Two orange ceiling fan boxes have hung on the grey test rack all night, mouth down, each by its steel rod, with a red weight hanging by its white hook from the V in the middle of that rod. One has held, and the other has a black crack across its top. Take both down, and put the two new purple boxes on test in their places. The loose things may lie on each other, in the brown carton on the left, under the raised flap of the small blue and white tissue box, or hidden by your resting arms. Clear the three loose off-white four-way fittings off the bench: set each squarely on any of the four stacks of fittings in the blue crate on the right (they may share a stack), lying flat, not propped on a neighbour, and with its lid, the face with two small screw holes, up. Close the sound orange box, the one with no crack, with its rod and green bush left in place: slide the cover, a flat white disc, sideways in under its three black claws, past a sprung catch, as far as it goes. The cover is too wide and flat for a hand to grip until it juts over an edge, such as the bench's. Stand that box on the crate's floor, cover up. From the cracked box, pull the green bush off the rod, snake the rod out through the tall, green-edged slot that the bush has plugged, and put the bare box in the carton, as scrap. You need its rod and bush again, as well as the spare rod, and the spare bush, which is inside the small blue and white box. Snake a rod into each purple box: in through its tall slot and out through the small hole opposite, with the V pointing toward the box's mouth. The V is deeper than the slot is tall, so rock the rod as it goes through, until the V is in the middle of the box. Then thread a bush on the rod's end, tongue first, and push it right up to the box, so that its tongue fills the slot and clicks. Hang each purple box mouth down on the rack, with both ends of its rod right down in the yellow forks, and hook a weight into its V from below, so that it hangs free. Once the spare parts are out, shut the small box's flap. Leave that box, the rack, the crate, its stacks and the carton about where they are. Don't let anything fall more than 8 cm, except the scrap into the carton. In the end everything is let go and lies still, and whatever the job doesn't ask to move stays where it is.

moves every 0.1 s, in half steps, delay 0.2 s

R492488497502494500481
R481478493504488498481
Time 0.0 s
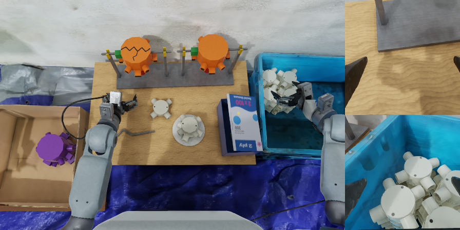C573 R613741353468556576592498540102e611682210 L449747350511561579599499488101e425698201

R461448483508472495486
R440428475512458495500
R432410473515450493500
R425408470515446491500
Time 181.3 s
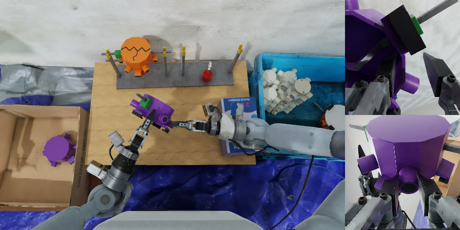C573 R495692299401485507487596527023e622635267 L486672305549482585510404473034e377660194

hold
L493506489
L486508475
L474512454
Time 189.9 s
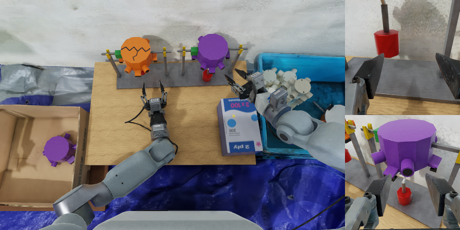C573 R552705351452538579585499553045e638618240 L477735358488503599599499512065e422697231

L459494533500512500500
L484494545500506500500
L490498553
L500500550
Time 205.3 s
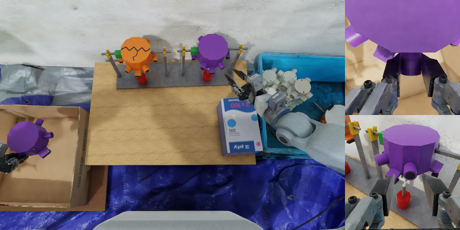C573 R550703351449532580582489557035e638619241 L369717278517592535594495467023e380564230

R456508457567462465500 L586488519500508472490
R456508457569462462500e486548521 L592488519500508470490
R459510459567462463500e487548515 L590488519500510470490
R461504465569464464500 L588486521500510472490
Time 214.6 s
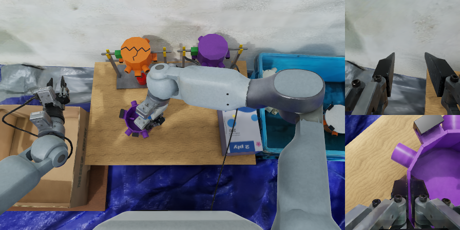C573 R476736305477594474422498563004e573633298 L396701347482530594598499519038e363631214

R500506500
R502504500
hold
hold
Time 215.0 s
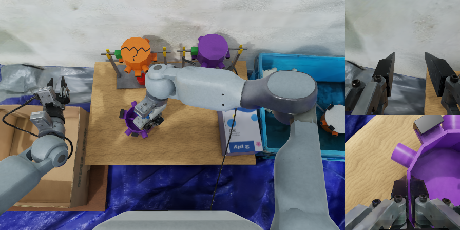C573 R475739306478594474423499563004e571635298 L396701347482531594598498519038e363631214

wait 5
R500508498
R500516498
R498532496
R496542494
R498536494
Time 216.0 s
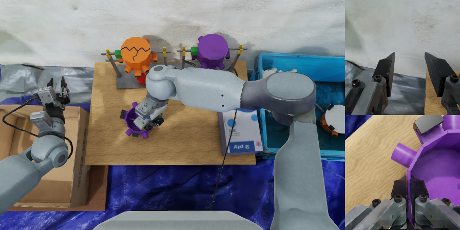C573 R476741306477594474423499564004e571637298 L396701347482531594598498519038e363631214

R498526496e495532490
R498512500500500500531e499524492
R496502496498500500531
R498498500500500500525
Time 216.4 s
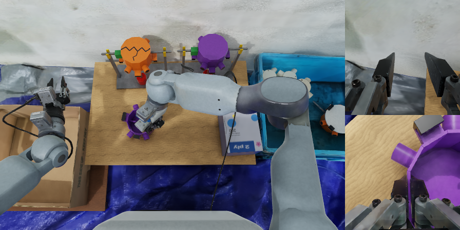C573 R475748306478594474423499563006e570641297 L396701347482531594598498519038e363631214

R498500500500500500508
hold
hold
hold
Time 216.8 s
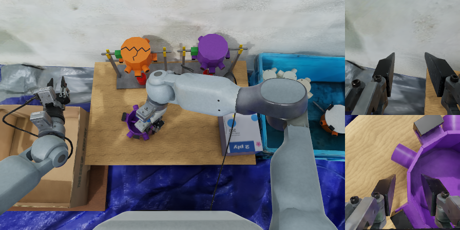C573 R475748305478594473423500563034e570642296 L396701347482531594598498519038e363631214

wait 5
R502490502
R504480504
R509456513
R516440519
R514430521503514510511e561486489
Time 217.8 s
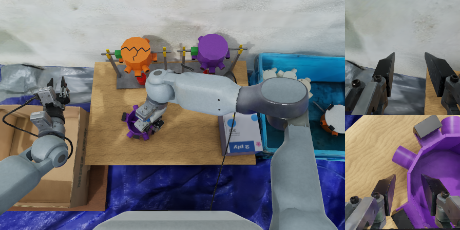C573 R476746305478594473422500563034e571641296 L396701347482531594598498519038e363631214

R513430517502526520511e592502475
R511442507503550540508
R502452500504568554500
R510460501503574558500
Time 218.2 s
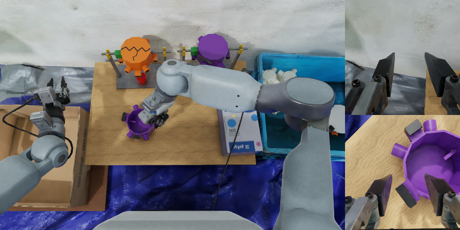C573 R478733311464591479434491574043e584640292 L396701347482531594598498519038e363631214

R503458514503572558500
R507458540503574558500
R506460554503574560500
R509462565501576560500e519588384
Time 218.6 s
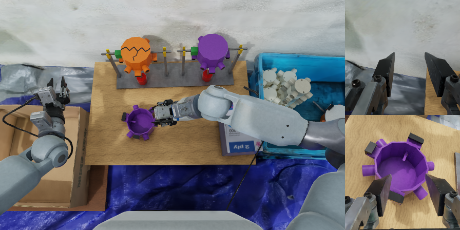C573 R478725315431572508482472594044e610651271 L396701347482531594598498519038e363631214

R510466573501576558500e486596399
R510470569500568552500
R507476560500558546500
R509480557501552538500
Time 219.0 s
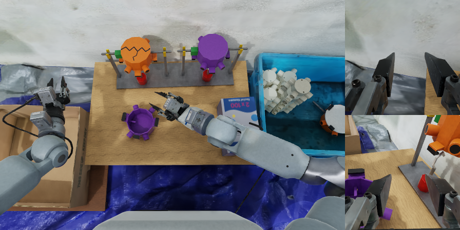C573 R480715333425534557552477582044e614670248 L396701347482531594598498519038e363631214

R506484552501546534500
R505490536500532526500
R506496524501520516500e460534479
R505498514500510506500
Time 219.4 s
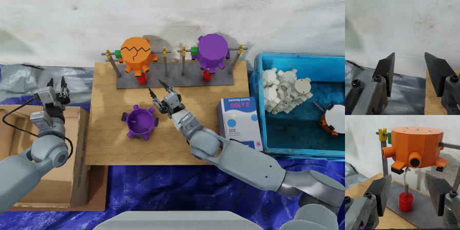C573 R480709345443515581581495558044e603683240 L396701347482531594598498519038e363631214

R502500504
hold
hold
hold
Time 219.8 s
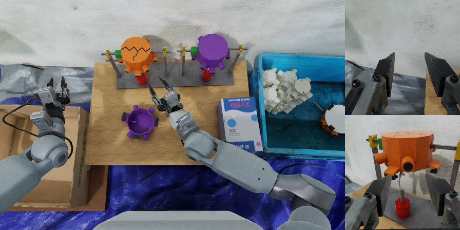C573 R481709347448512584585499553045e599687238 L396701347482531594598498519038e363631214

R496502506
R493502513
R482504531
R476504546
R476504550
R480506546
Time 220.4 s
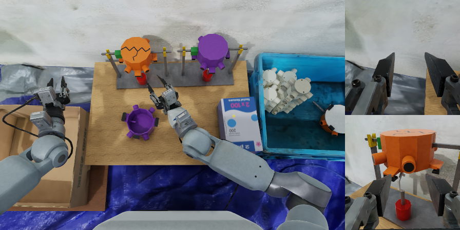C573 R478710350448512584585499553045e596688240 L396701347482531594598498519038e363631214

R481506540
R483504535
R486500527
R492498521
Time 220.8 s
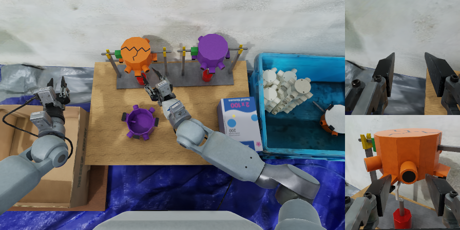C573 R474712358448512585585499553045e590689246 L396701347482531594598498519038e363631214

R495498510500500500460
R498498506500500500460
R498498502500500500467
R500498502500500500478
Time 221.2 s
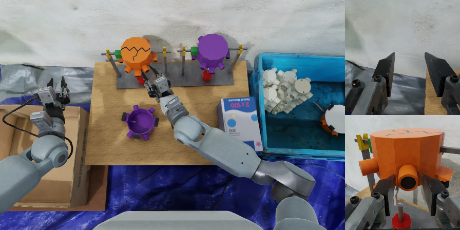C573 R472712361448513585585499552028e587690248 L396701347482531594598498519038e363631214

R500498502502500500478
R500498502502500500478
R498498502
hold
hold
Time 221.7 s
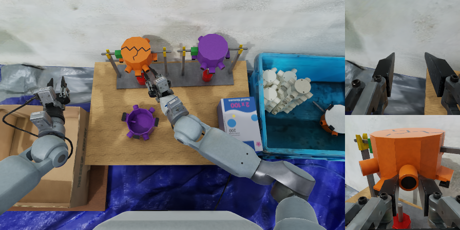C573 R472712362448512585585499552023e587690248 L396701347482531594598498519038e363631214

hold
R500488500
R500480500
R500462500
R500448502
R500436504
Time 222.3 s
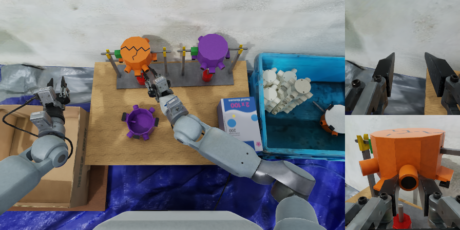C573 R472711361448513584585498552023e587689248 L396701347482531594598498519038e363631214

R500436504
R500448502
R500456502
R500472502
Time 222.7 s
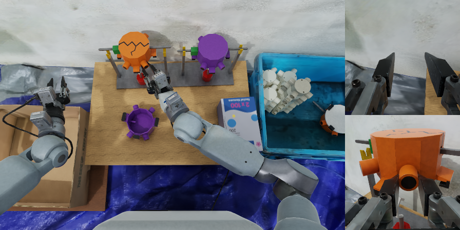C573 R472702361448513584585498552023e589688249 L396701347482531594598498519038e363631214

R502482504
R502488502
R502490502
R502490502
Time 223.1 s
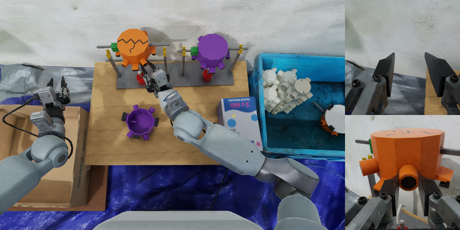C573 R472699361448513584585499553023e589688250 L396701347482531594598498519038e363631214

R502494502
R500496500
hold
hold
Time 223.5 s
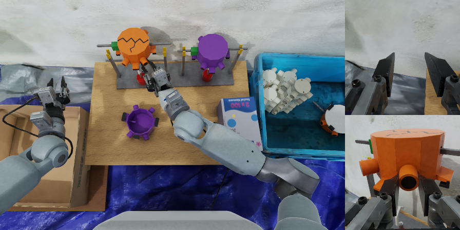C573 R472698362448512585585499552023e589688250 L396701347482531594598498519038e363631214

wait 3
R501496492496500502490 L514500495502504498500
R505492484494498506490 L527498490504508496500
R511484461491494513490 L562498475507520489500
R518478444485492519490 L591496463511530485500
R520468428484492525490 L610500449513536483500
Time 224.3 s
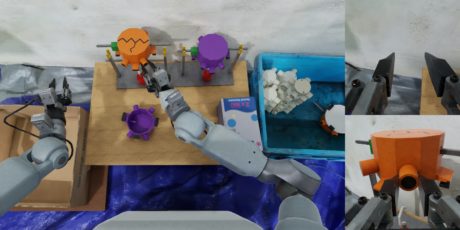C573 R473697359447513584585503553023e591687248 L401700346488528595599495514038e363630214

R520460424482490528490 L618500444513538481500
R520466422480490528490 L620500444513538481500
R522466426482490529490e543492432 L618498446515538481500
R526472420479488534490e546488424 L616500447514538479500
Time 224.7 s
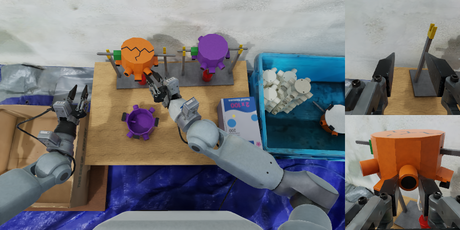C573 R477691346440513579579525556023e601686239 L423698337516518597598483487038e363628213

R534476417473486538490 L612500447514536479500e519570456
R536482423473486538490 L612498449515536481500e526584448
R534486429475488538490 L604498452515534481500
R535498435473488538490 L595496458513532483500
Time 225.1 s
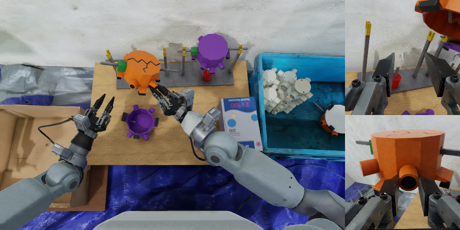C573 R482685330430509571564553556023e611682225 L449697325545502589586472457038e365638208

R533504439473486538490 L589496463513530485500
R536514451473486538490 L564496477509520489500e541572463
R537522457473486536490 L537500487506512494500e541562457
R540538469471488536490e511486461 L508498497
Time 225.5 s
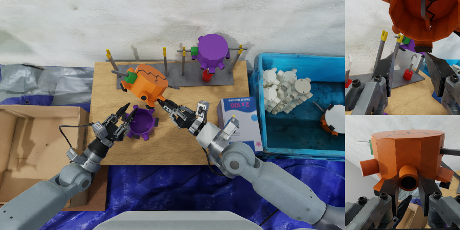C573 R488682316422500562539578549023e619674214 L469696315564488576570467436038e371652203

R536544473471486536490e499496468
R535548483473488534490
R533546489476490532490 Le522522470
R524536494482494522490 Le525526464
